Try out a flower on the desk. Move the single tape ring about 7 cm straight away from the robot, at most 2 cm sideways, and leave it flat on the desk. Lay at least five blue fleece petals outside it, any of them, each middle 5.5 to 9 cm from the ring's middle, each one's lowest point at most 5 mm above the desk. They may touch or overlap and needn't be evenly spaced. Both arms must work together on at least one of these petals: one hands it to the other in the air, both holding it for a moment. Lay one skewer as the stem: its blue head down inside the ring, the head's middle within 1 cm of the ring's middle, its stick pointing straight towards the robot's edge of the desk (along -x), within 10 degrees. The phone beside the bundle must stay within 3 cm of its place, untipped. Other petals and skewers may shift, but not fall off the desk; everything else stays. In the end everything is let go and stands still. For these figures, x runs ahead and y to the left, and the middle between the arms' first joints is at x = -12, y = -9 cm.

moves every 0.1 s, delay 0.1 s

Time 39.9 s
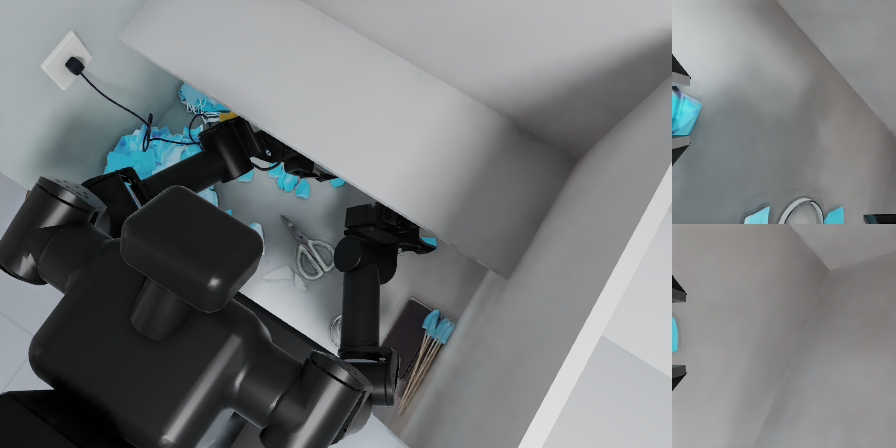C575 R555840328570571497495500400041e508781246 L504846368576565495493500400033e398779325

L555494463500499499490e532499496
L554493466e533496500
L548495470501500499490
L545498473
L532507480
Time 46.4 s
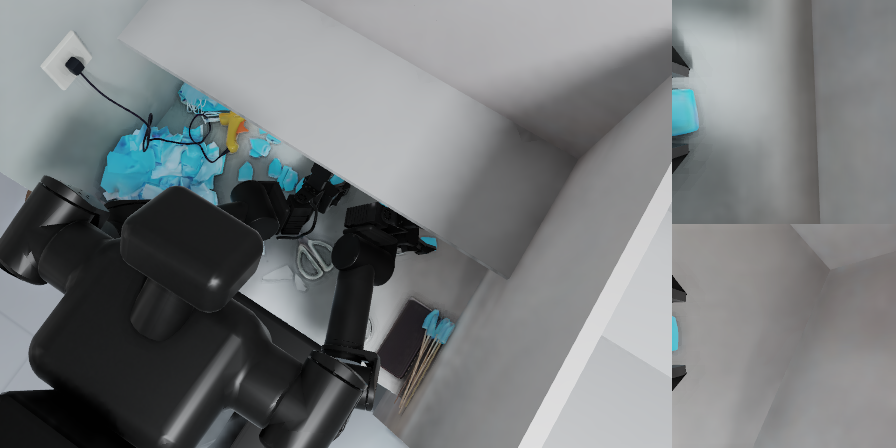C575 R555840328570571497495500400044e500782246 L502853370546564562580500440033e401782314

R500500500500500500507 L500500500500500500468
Re512499499 L499501500500500500470e497498512
R491496499506498503500e512500483 L499489500499500500470e491497515
R485492499512495504500 L498477502500501501471
R472491494519493508500 L498465491491500492490
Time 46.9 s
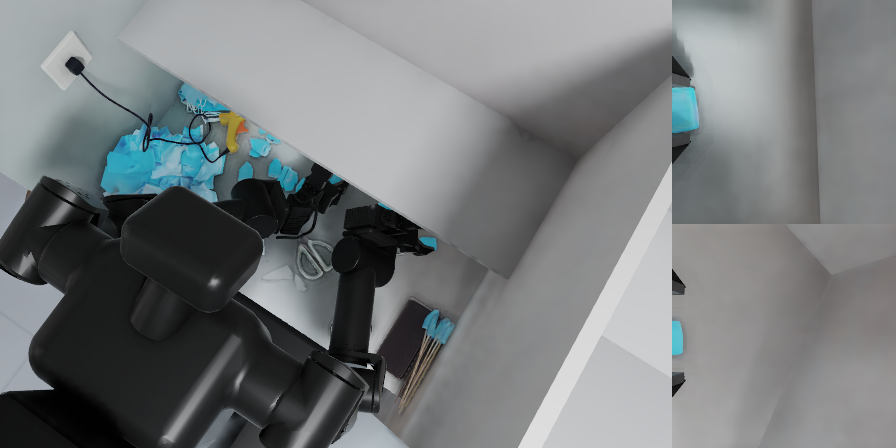C575 R553838329568573506498509400050e502782239 L503849369546565561580500440031e397782316

R463491489522491511500 L495462480482500485490
R458489486525491513500e500493437 L489470473476499482490
R456488486527491515500e502488437 L488478468473499480490e461498494
R453488486527491515500 L487483466472500480490e463496492
R453488485527492515500 L486485468472500480490
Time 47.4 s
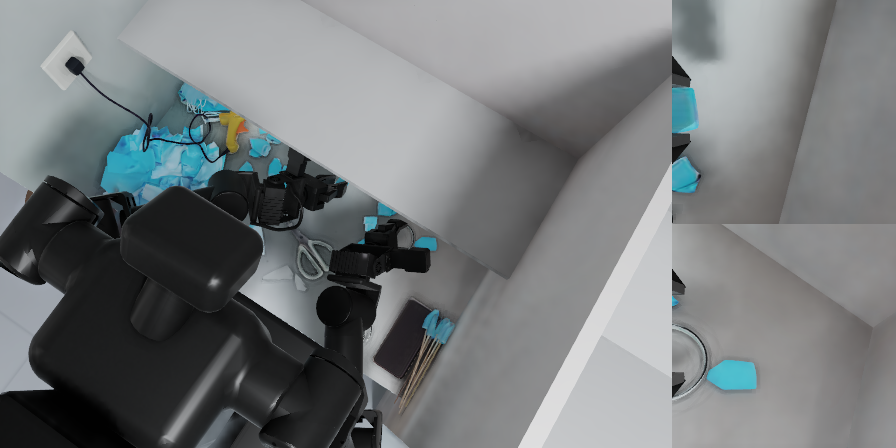C575 R533829327546572552507556417050e500779214 L501833355569565532571450450031e383781314

R454489483527493515500 L488484468471499480490
R455489483526493516500 L487486467471499480490
R455490483526494517500 L488485466472500480490
R456489484526495516500 L487487466472500480490
R458492485523495516500 L488487469473500482490
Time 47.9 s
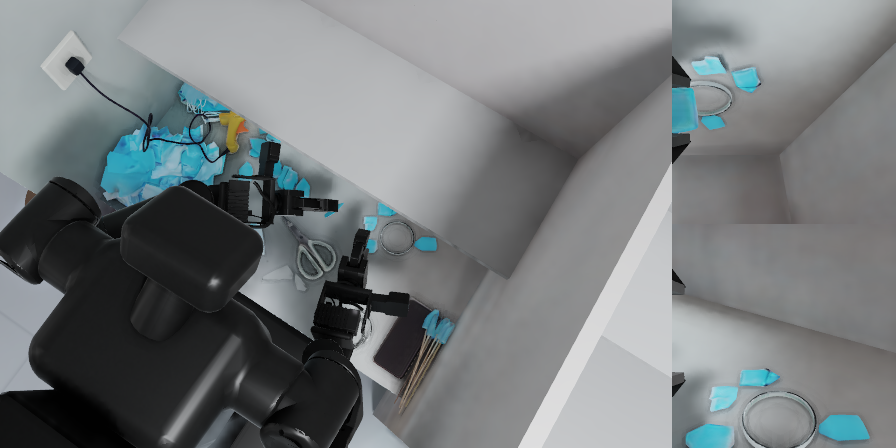C575 R511820322522541589495591459050e495770194 L498821338591541503541410486031e371779307

R462494487521495515500 L488490472475500484490
R471496489516497512500 L491492478481499487490
R476499491511498509500 L493496483485499491490
R487502495505499505500 L497499490491500496490
R495505497 L499502497497500500490
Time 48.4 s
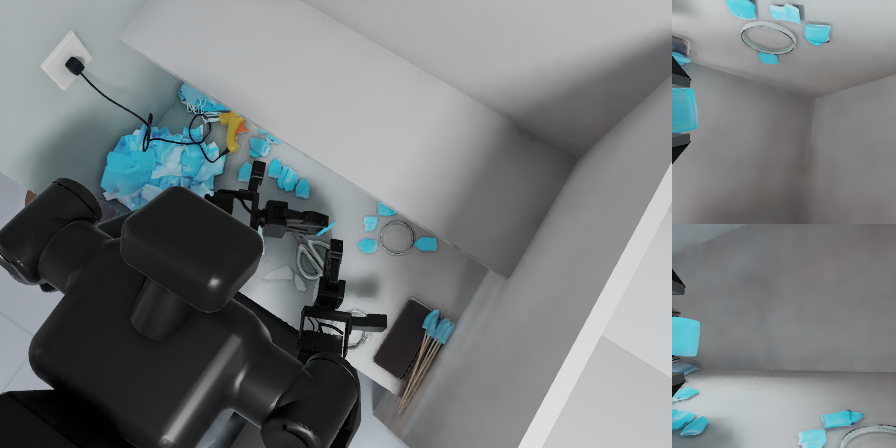C575 R498815318511517598481597485050e493766188 L494817328598520493521403514031e366778302

R499503499
R499503499
R499503499
R499503499
R499503499
R500502499
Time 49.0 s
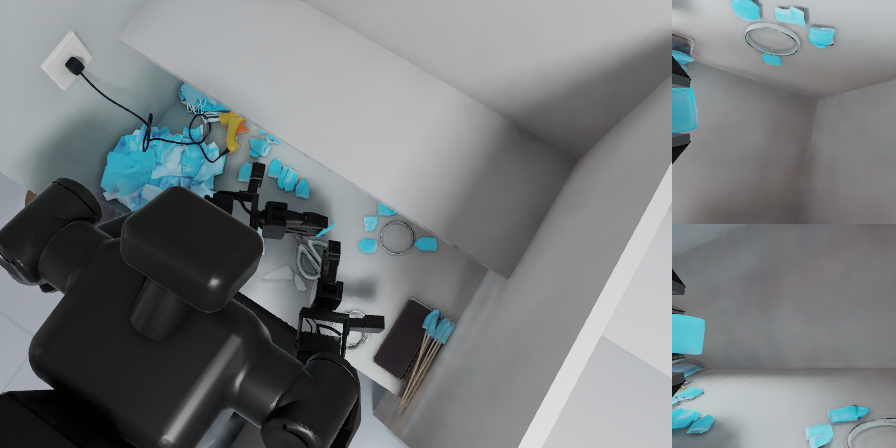C575 R497816318511518598480597484050e493766188 L494817328598520494521403515031e366778302

hold
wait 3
R501501509
R502502518
R503501525501500501500
R503502526
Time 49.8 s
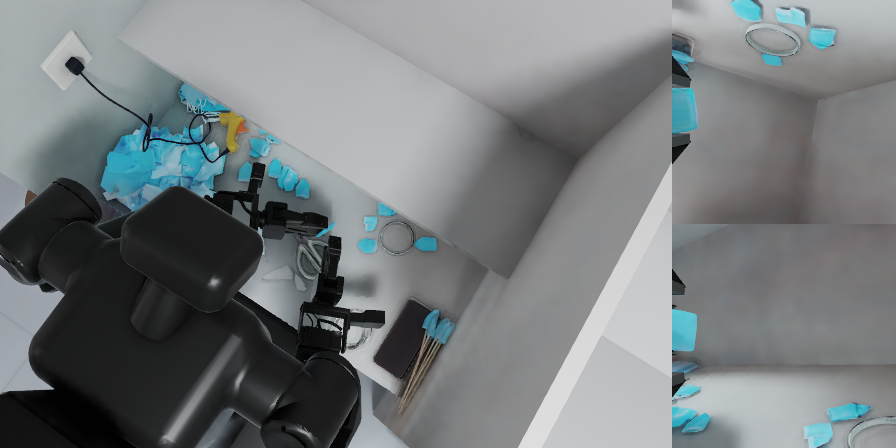C575 R498818323511519598479596484050e493768192 L494817328598520494521403515031e366778302

R502501521
R501501515
R500500508
R500500503
hold
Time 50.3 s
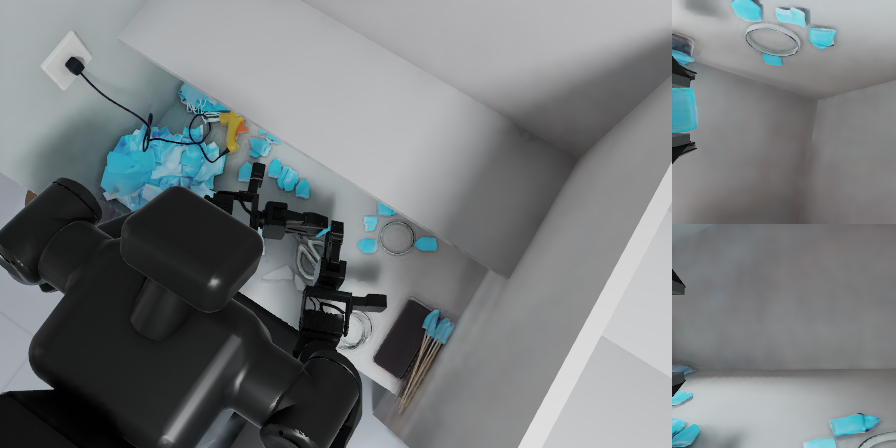C575 R499818329511518598479596484050e493772197 L494817328598520494521403515031e366778302

hold
hold
R499499501501499500460
R499499501501499500460
R500500500500500500460
R500500500500500500469
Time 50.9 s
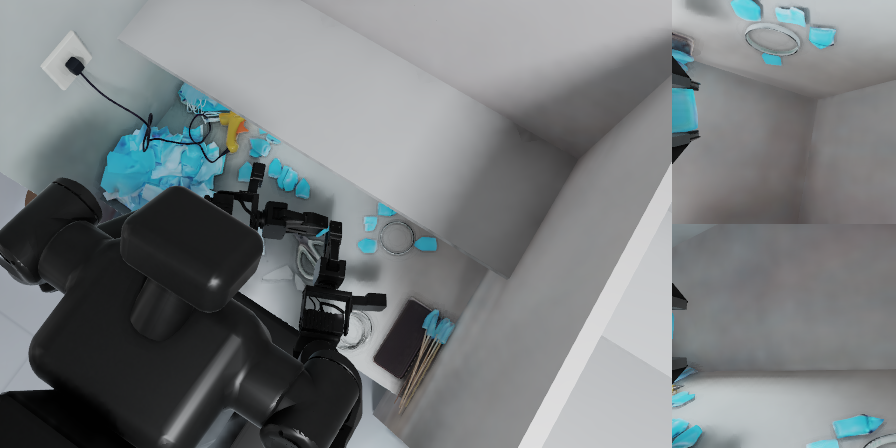C575 R499818330510518598479597485031e493772197 L494817328598520494521403515031e366778302

R500500500500500500469
R500500500500500500469
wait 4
L500500500500500500516
L500500500500500500516
L487498501500500500514
L473495502501500501500
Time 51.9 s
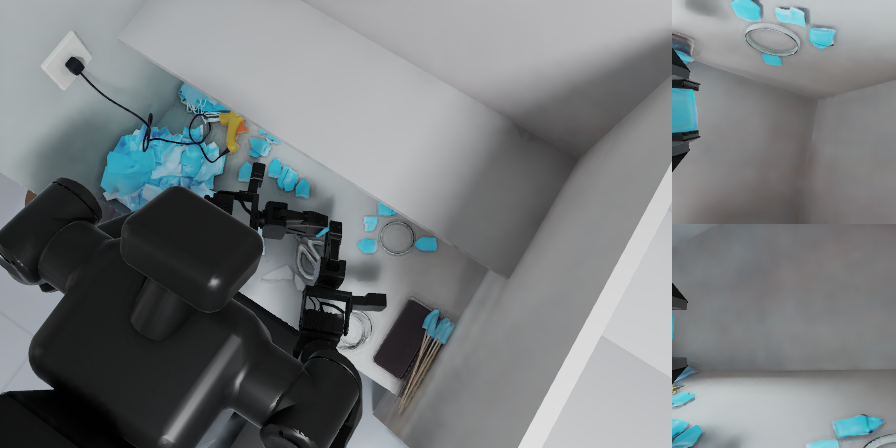C575 R499818330510518598479597485031e493772196 L493817328598520493521403515044e364777303

R501499487498500499490 L470499504515502509500
R502498475496501498490 L475502505527505516500
R515507474485503492490 L489500506533506517500
R526514480475505487490 L500503506536507518500
R536514489471507485490 L507502503536508518500
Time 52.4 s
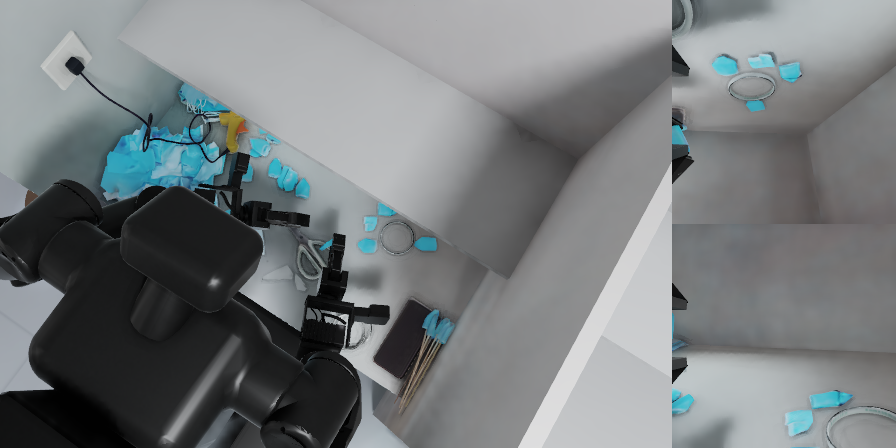C575 R505822321517537591489593465031e493770193 L483820331588548502546417469045e357773305

R538516495469508485490 L509501505536508517500
R540514500469509485490 L511505505535508517500
R539513502470510486490 L513508505535509517500
R539514502470510486490 L517516508534509516500
R539515502470511487490 L520523510532509514500
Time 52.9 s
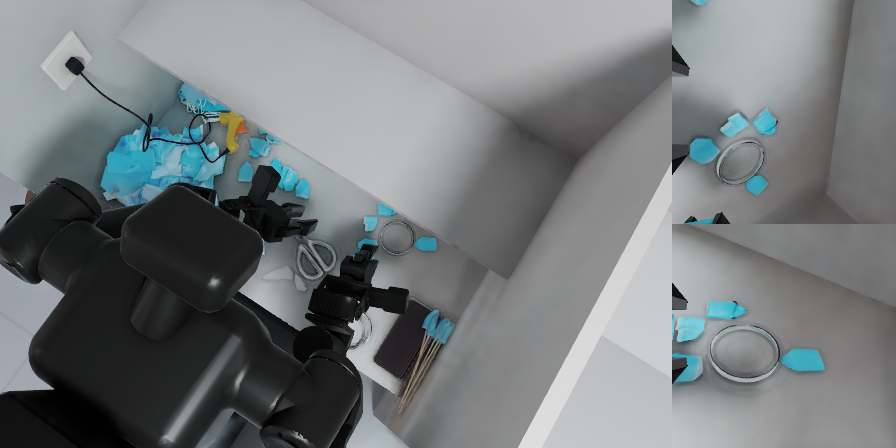C575 R524832316544574551499557418031e494776205 L487826336570565529558472423045e364776311

R539515503470511487490 L518526508523507511500
R539515503470512487490e518515561 L516524506516505508500
R538517503472512488490e518510561 L510513505509503504500
R537518505475511488490 L505503500
R527523504482508493490 L502499500e502502496
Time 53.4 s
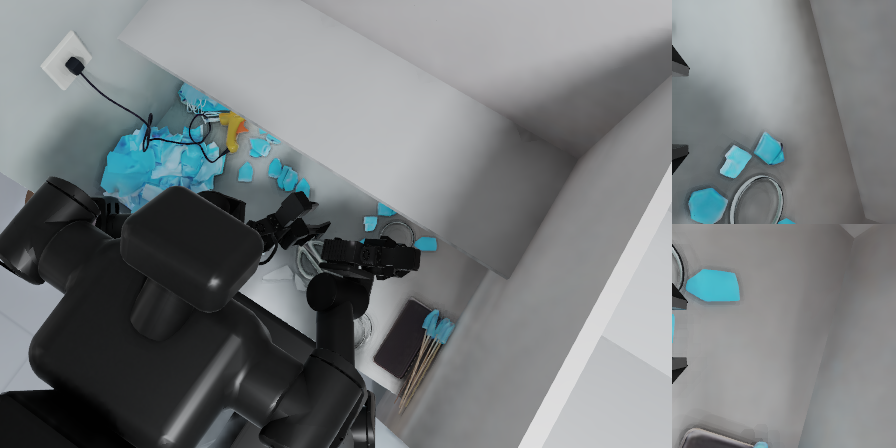C575 R543842314567574497486508401031e498783230 L492835339565564541553500415045e373779315

R519526503489505496490 Le502502495
R512522500495502498490
R506517500
R502508501
R500503500e505499502
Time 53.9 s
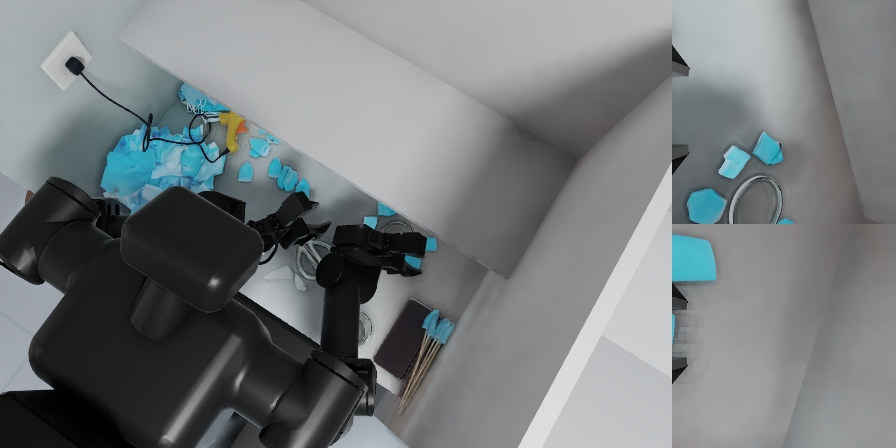C575 R549852314569571487482499402031e499783242 L492835339565564541553501415045e373779314

Re505499501
hold
hold
hold
R501500500500500500514
R501500501500500500513
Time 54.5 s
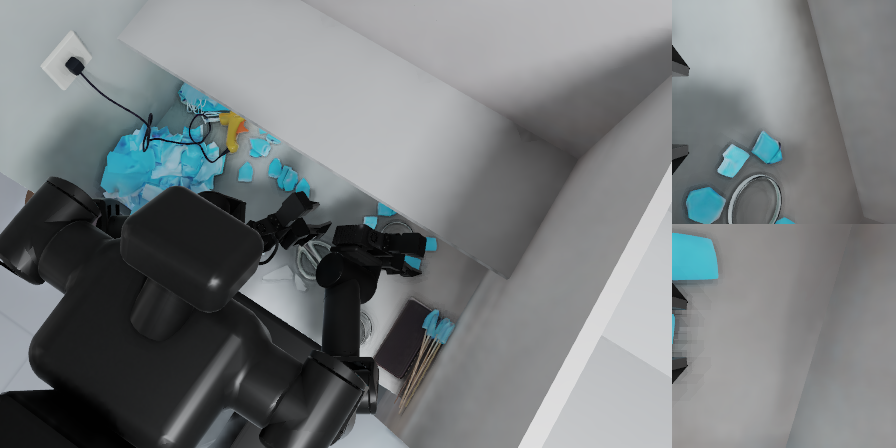C575 R549852315569572487482500402031e500783242 L492835339565564541553500415045e373779314

R495487502500500500511
R489475502
R487471504
R487473502
R492484501
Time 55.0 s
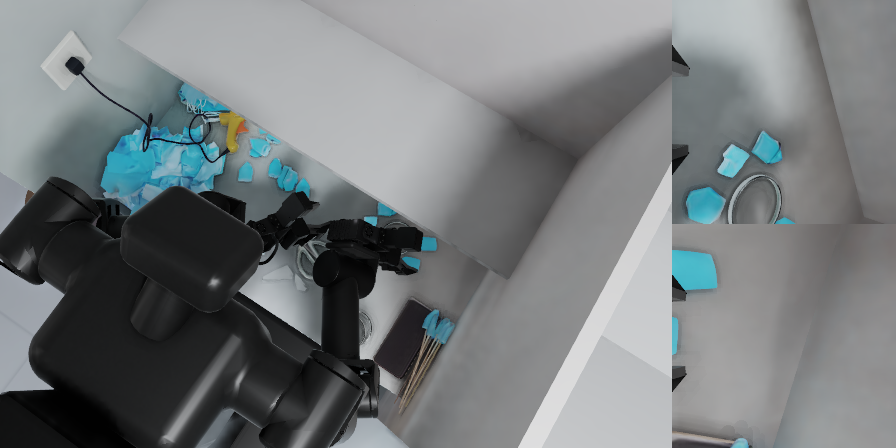C575 R545841316570571488483500401042e500783240 L492835339565564541553500415045e373779314

R495497498
R499502497
hold
R501500499500499499500e499500498
R504498500501496497500e497500493
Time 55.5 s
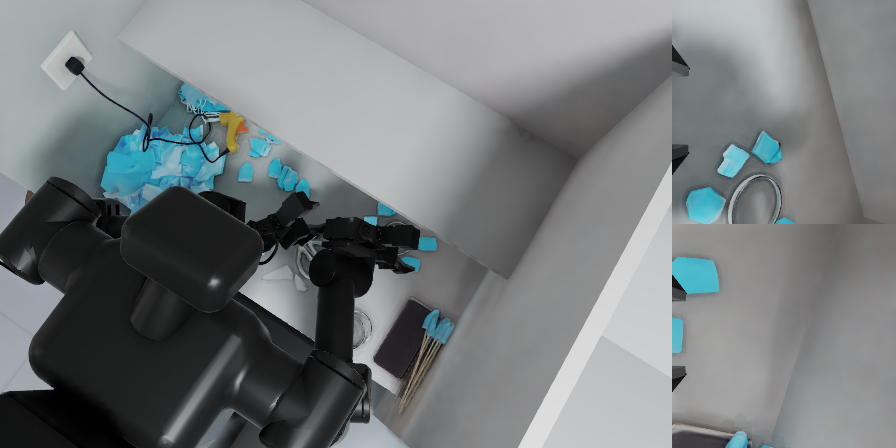C575 R544840316569571488483500402042e496783238 L492835339565564541553500415045e373779314

R507497499502491494500e494500485
R510495497501487492500e492500477
R511494493500484491500e490499470
R510492491500481489500e488497465
R508493486497478489500e486495460
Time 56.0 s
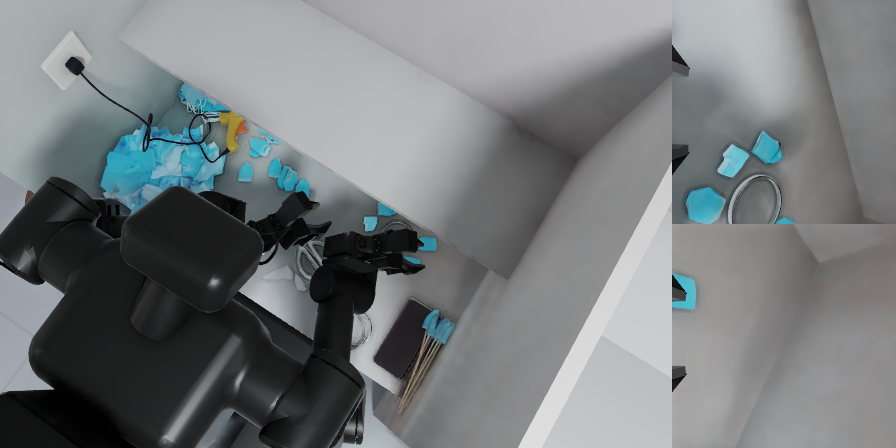C575 R549836316580559510509503400042e492782227 L492835339565564541553500415045e373779314

R504494482494476489500e485491457
R502494477492476490500e485488455
R498498471489475491500e485485454
R496501466486476492500e485481455
R494505460483477495500e486479457
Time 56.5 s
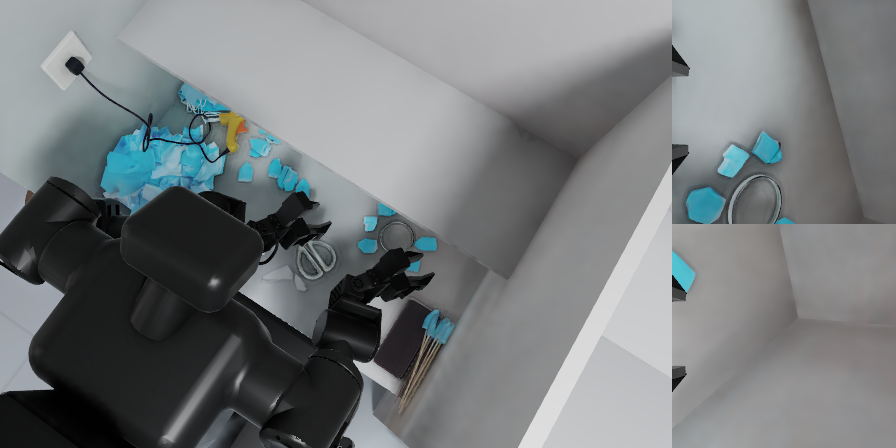C575 R550833307579548539552483416042e486777207 L492835339565564541553500415045e373779314

R493506457482479497500e487477460
R494506453481482498500e489476463
R494506453482485499500e491476468
R496504456484488500500e493478473
R497503461486491501500e494481478
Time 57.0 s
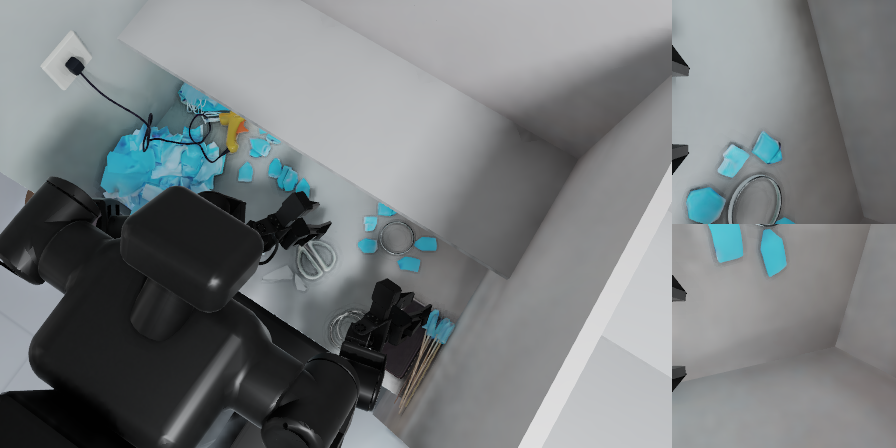C575 R547836286566559546574459446042e481767191 L492835339565564541553500415045e373779314

R498501470489494501500e496485484
R499500482494497500500e498491491
R499500493e499496496
hold
hold
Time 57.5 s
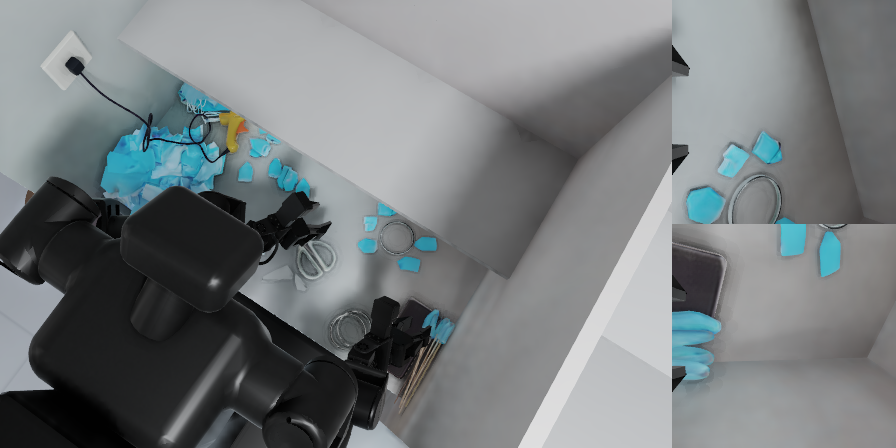C575 R546837277564564543577454455042e480762186 L492835339565564541553500415045e373779314

hold
hold
R508506506500499500483
R517513511500499500483
R523516515500499500487
R524517516e529515514
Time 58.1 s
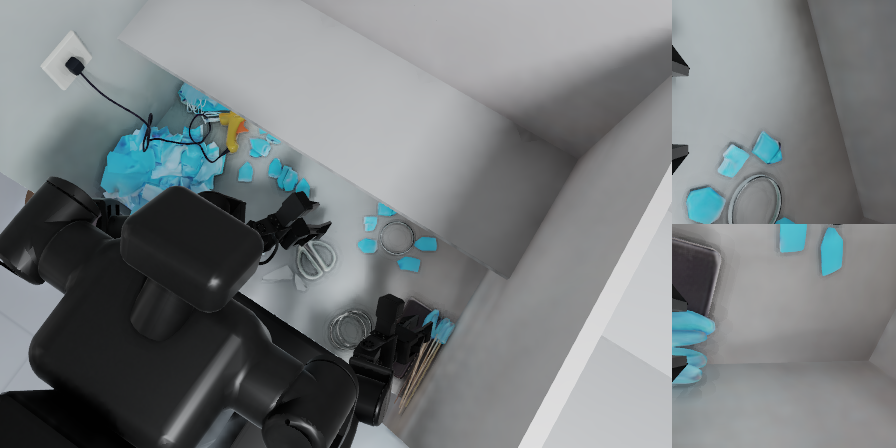C575 R551841280563565543577454456026e483765188 L492835339565564541553500415045e373779314

R519514513e527510510
R514511510
R505506506
R502502503
hold
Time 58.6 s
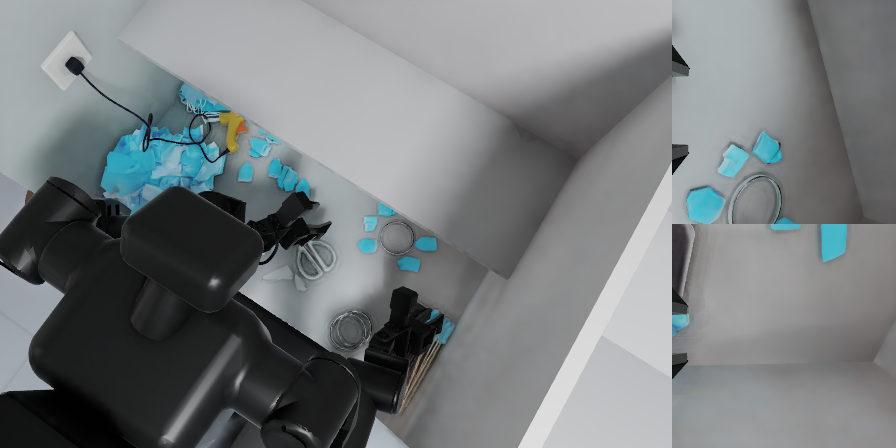C575 R556846284563565543577454456025e490769192 L492835339565564541553500415045e373779314

hold
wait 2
R500500501500500500475
R500500500500500500475
R500500500500500500485
R500500500500500500490
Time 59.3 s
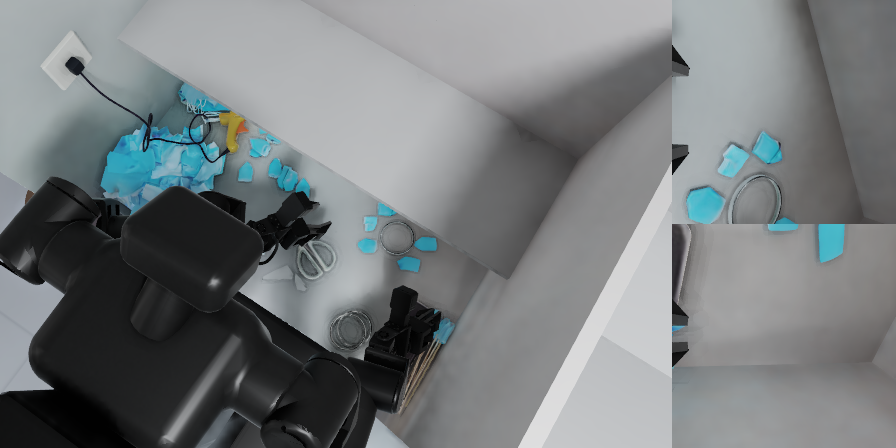C575 R556846284563564544577454456011e491769192 L492835339565564541553500415045e373779314

R500495505500500500490e508499499
R500489510500500500490e510501501
R502484515
R502484515
R501490510
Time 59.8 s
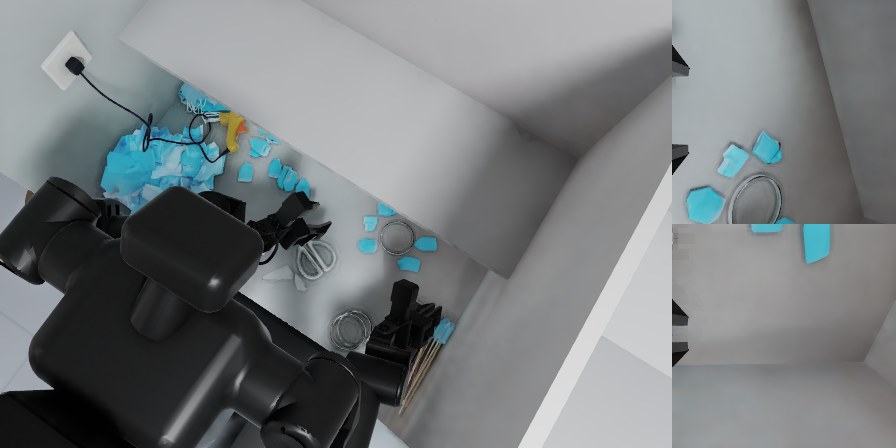C575 R557841288563565543577454456011e493770193 L492835339565564541553500415045e373779314

R500495505
hold
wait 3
R495497510501502505490
R491495519502503510490
R488489536504505514490
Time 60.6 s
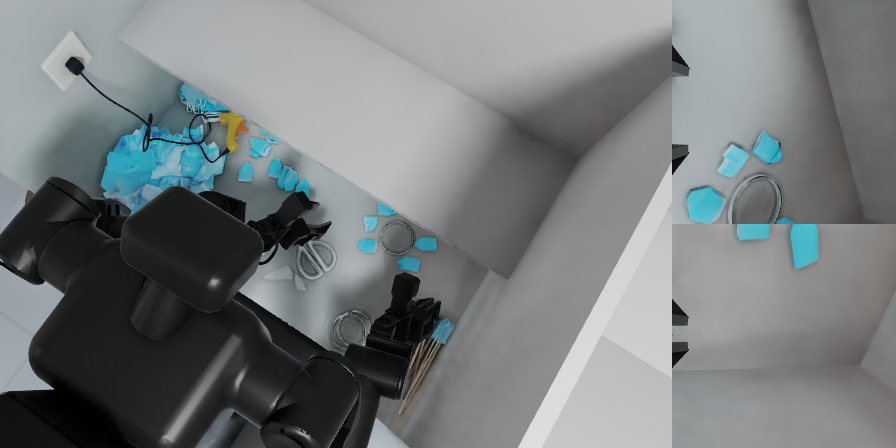C575 R554840292558569543580461454011e493772199 L492835339565564541553500415045e373779314

R486487543504506516490
R485487552505506517490e503522550
R486491552505506516490e505519554
R488495552504506514490
R486500552503506514490
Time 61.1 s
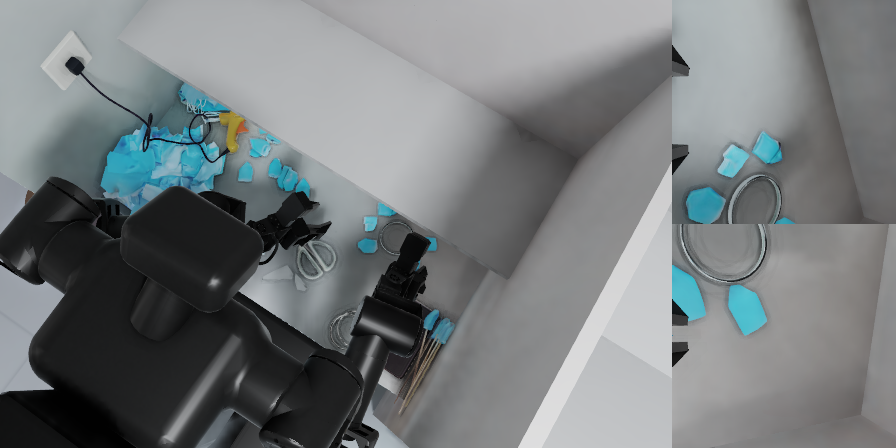C575 R545838314540582541582487445011e493781219 L492835339565564541553500415045e373779314

R484505549503505512490
R484510545503504509490e505503538
R486514530501502505490e510501519
R492515518
R496510508
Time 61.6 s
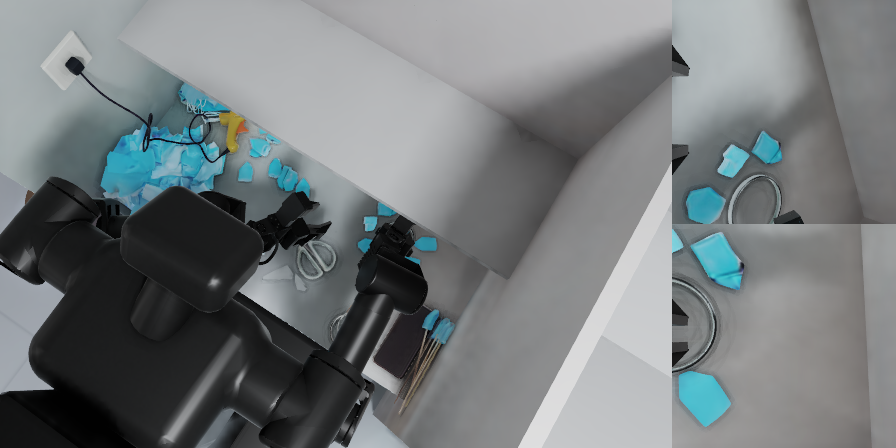C575 R538843332531585541580500440011e493783236 L492835339565564541553500415045e373779314

R498504503
hold
hold
hold
R504504504
R507508508
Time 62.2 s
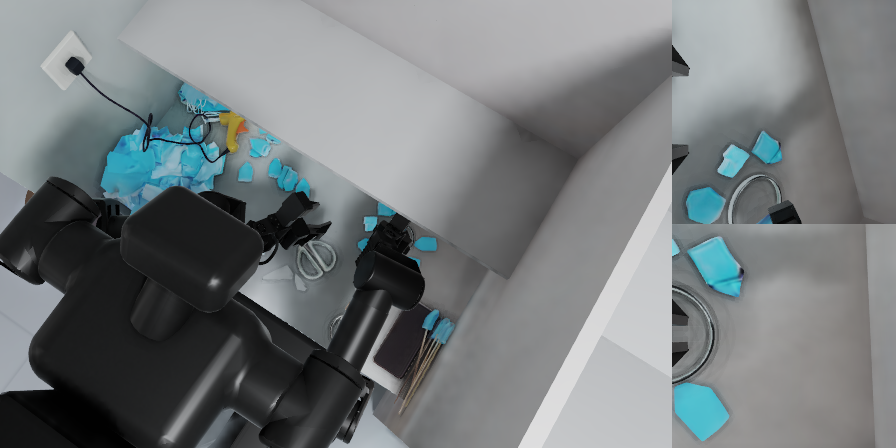C575 R538844333531586541580500440011e494783237 L492835339565564541553500415045e373779314

R506511509
R505513507e520499500
R502512503e521498496
R504510499
R500505500
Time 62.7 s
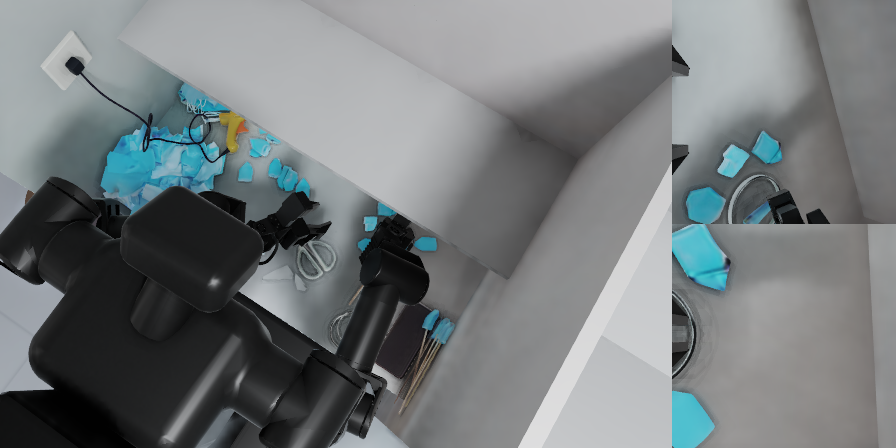C575 R540850336532585541580499440011e499783238 L492835339565564541553500415045e373779314

R499502500
hold
hold
R500500500500500500518
R500500500500500500518
R497492496500500500515
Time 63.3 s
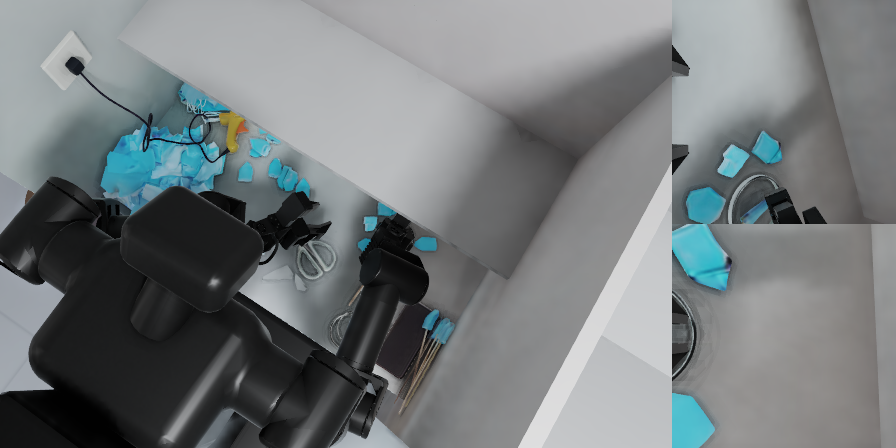C575 R540850336531585541580500440023e500783237 L492835339565564541553500415045e373779314

R494483492500500500505e509499486
R491473487e508499481
R491469483
R490472486
R492478489
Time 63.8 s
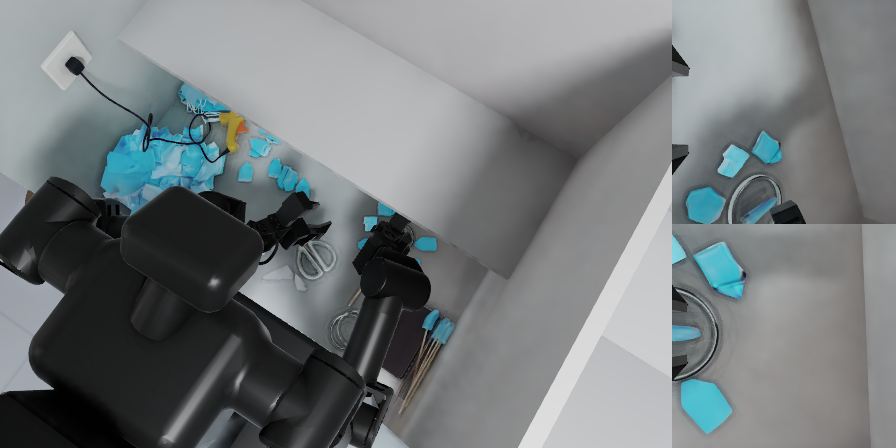C575 R535838330532585541580499440028e501783232 L492835339565564541553500415045e373779314

R496489494e505499492
R498496498e509498494
R501501498
hold
hold
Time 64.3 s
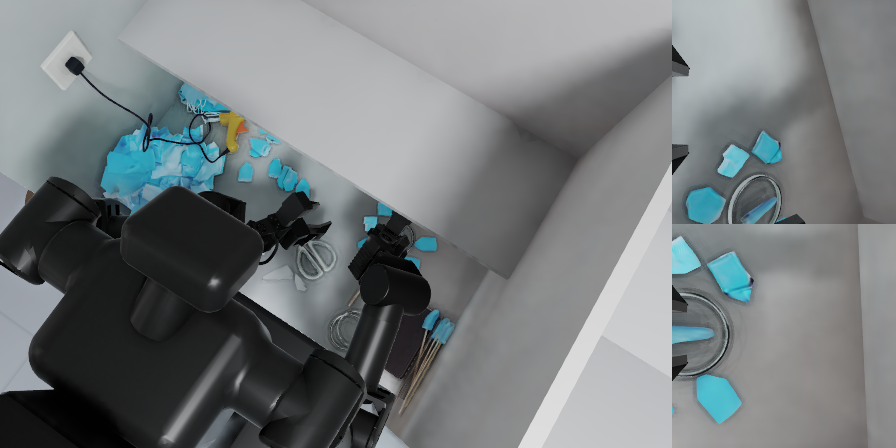C575 R534835329531585541580499440028e501782229 L492835339565564541553500415045e373779314

hold
hold
hold
hold
hold
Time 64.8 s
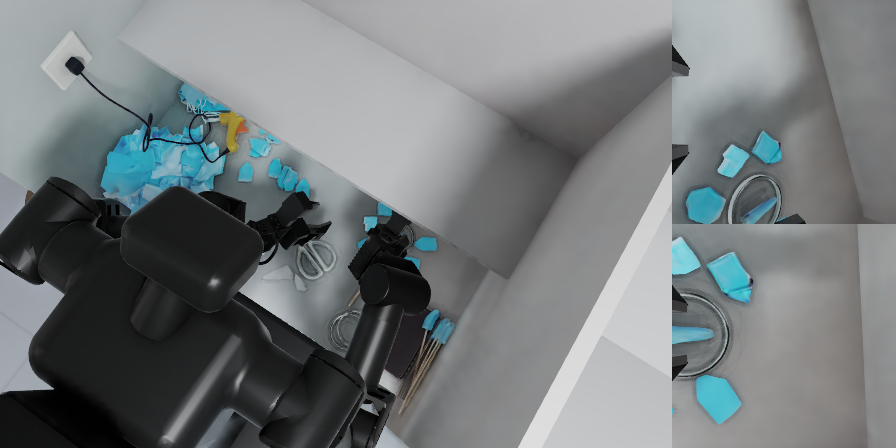C575 R534835329531585541580500440028e501782229 L492835339565564541553500415045e373779314

hold
hold
hold
hold
hold
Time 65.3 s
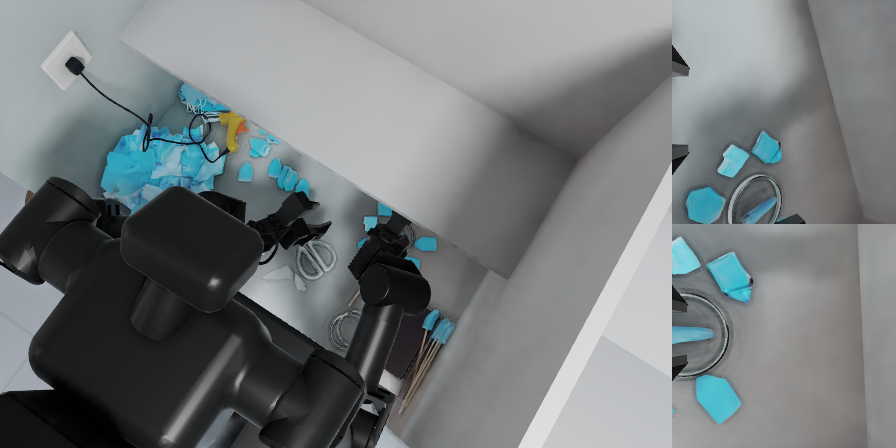C575 R534835329531585541580500440028e501782229 L492835339565564541553500415045e373779314

hold
hold
hold
hold
hold
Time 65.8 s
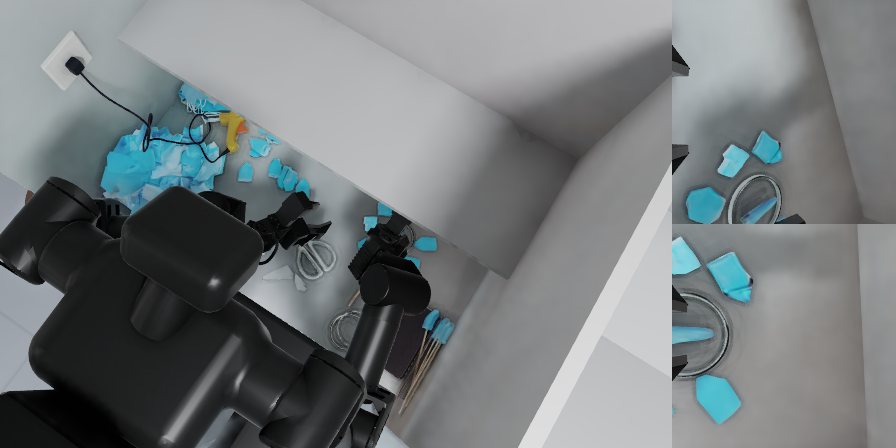C575 R534835329531585541580500440028e501782229 L492835339565564541553500415045e373779314

done
